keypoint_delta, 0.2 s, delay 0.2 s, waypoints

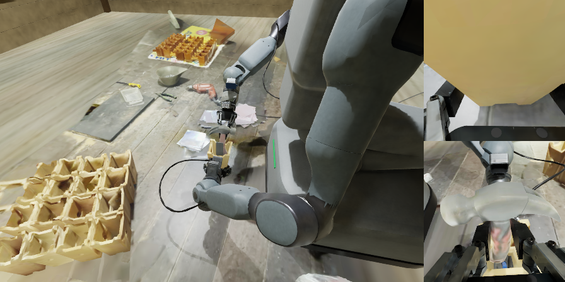R 47 581 618, -19 52 -83, -98 -1 22, 26. L 34 762 611, 17 50 85, 98 1 -21, 85. Camera 809, 0 70 71, 100 0 0

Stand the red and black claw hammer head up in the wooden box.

R501514500474500506524501495 L501503498460501508539502490
